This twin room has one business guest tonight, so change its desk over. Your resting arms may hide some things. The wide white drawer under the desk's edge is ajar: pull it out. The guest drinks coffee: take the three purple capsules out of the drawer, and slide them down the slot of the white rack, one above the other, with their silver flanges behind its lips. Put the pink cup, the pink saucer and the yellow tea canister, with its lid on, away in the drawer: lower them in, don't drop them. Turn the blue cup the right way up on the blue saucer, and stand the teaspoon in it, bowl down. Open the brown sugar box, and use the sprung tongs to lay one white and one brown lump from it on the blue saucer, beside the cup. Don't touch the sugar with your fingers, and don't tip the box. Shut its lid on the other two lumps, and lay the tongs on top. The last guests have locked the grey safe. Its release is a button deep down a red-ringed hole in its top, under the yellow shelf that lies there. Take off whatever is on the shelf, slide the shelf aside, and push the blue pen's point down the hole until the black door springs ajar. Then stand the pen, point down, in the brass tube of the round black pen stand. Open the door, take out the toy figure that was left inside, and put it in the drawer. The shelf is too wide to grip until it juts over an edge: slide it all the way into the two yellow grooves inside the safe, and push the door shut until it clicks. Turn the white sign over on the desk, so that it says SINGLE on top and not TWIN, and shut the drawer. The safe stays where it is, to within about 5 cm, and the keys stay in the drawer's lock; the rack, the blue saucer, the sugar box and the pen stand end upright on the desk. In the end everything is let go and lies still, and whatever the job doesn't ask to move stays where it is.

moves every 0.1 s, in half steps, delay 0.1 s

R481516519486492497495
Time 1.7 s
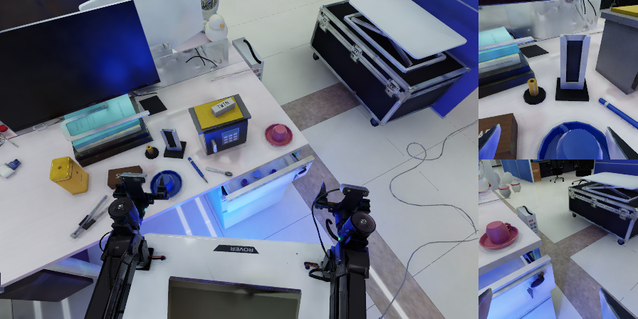C560 R584685333510523597599508488088 L428688340502523597600501497088

R462532539472484492495
R444536563460476486487
R432538582456472481489
R421548590449466480484
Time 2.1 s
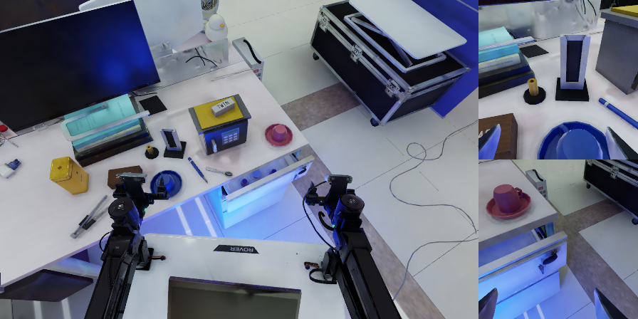C560 R574695340498549587600503501076 L428688340502523597600501497088

R419556590445466480489
R417564585440464480484
R416574578436462480489
R419576568433462481485
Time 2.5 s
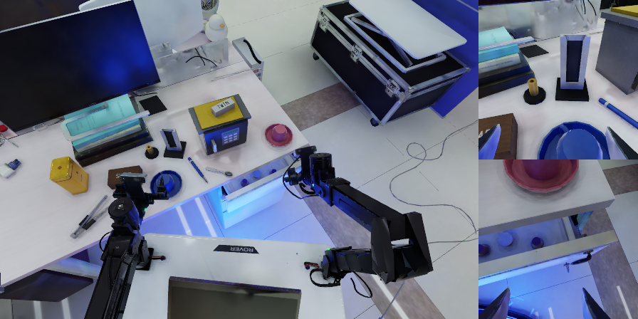C560 R557706359488579561597496525056 L428688340502523597600501497088

R423578561435464482489
R449580537453476487492
R473582513471486491500
R489568503486492497500
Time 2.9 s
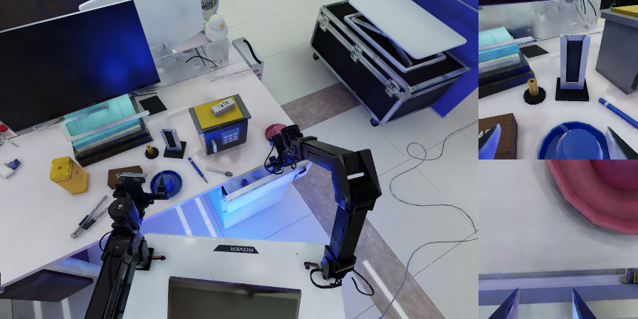C560 R544722371488595528590499544042 L428688340502523597600501497088

R495554506
R495526506
R497506505
hold
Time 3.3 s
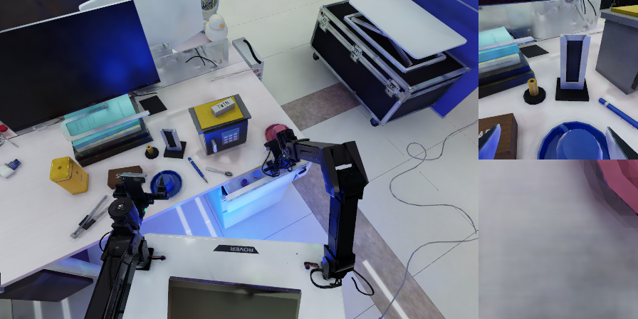C560 R543731372488596523589500546041 L428688340502523597600501497088

hold
hold
R506498485
R514498473
R522498458
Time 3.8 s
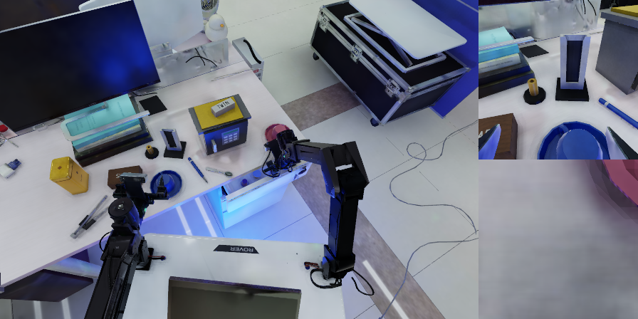C560 R543731371487596525588500547041 L428688340502523597600501497088

R530502443
R541506422493500496500
R549508406489500494500
R554510397489500494500
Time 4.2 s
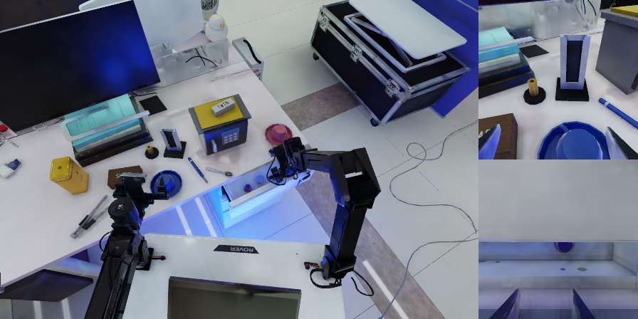C560 R548730362486595527588500547041 L428688340502523597600501497088

R554510397489500494500
R552508401491500495500
R552508401491500495500
R553508404493500496500
